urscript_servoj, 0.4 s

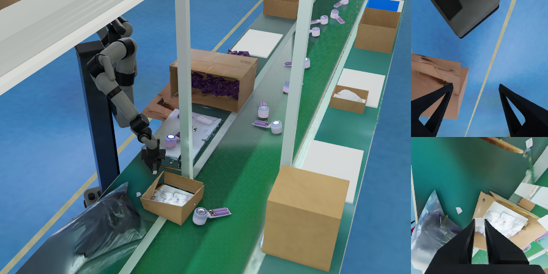R joints -80 128 -113 -94 -11 -20 -40, 20 -539 100, 0 -3 -100, 92 -39 2, 19. L joints -40 114 -96 -116 -53 -12 -16, 111 421 7, 0 1 -100, -82 57 0, 89. Torso joints 566. Base. Camera -435 -2118 1449, 33 74 -58, 91 -40 0
servoj([-1.4018, 2.2345, -1.9780, -1.6416, -0.1853, -0.3459, -0.6997]) # right
rq_move(202) # right
servoj([-0.7049, 1.9842, -1.6704, -2.0329, -0.9262, -0.2073, -0.2754]) # left
rq_move(3) # left
set_torso([0.566])
set_base([0.000, 0.000, 0.0000])

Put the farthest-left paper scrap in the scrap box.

servoj([-1.3725, 2.0921, -2.0225, -1.4159, -0.0692, -0.3781, -0.5747]) # right
rq_move(208) # right
set_base([0.000, 0.000, 0.0003])
